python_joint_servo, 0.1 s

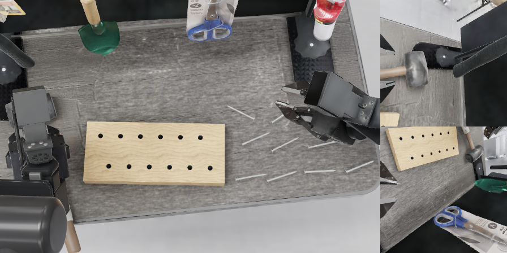R joints -4 -40 18 -114 -2 35 42, 469 -183 196, 49 56 -66, 85 -48 22, 20. L joints -3 1 -5 -114 10 76 27, 472 228 132, 61 23 -76, 12 -97 -20, 35. Camera 162 7 1112, 29 -3 -96, -11 -99 0
right.servo_j([-0.073, -0.692, 0.319, -1.982, -0.031, 0.619, 0.731])
right.gripper.move(0.020)
left.servo_j([-0.060, 0.011, -0.095, -1.986, 0.182, 1.320, 0.470])
left.gripper.move(0.035)

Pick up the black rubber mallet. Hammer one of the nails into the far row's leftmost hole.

right.servo_j([-0.231, -0.762, 0.563, -1.968, 0.158, 0.726, 0.832])
right.gripper.move(0.019)
left.servo_j([-0.235, 0.010, -0.091, -1.718, 0.387, 1.346, 0.708])
left.gripper.move(0.034)
